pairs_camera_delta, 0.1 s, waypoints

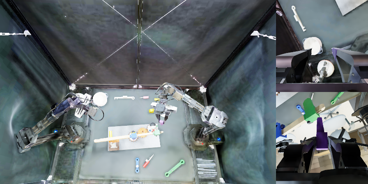R 143 178 938, -9 95 28, 91 19 -36, 21. L -318 101 1049, 23 21 95, -42 90 -9, 43. Camera 1256, 2 -45 -90

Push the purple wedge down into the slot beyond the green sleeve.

R: position x=+15 y=+18 z=-31 rotation rx=+2.4 ry=-19.6 rz=-11.0 grip=-21 | L: position x=-1 y=+0 z=+0 rotation rx=-0.3 ry=-0.1 rz=-0.2 grip=+1
